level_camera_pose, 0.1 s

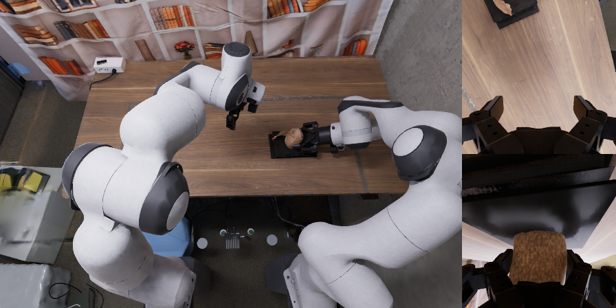R 260 1034 556, -83 53 15, -18 0 -98, 64. L 7 856 551, 0 100 -1, -34 -1 -94, 85. Camera 1090, -1 90 43, 100 2 0
R565759389417553515482500402064 L502714388500600499466499406085

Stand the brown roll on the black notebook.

R565760389417553515482499402024
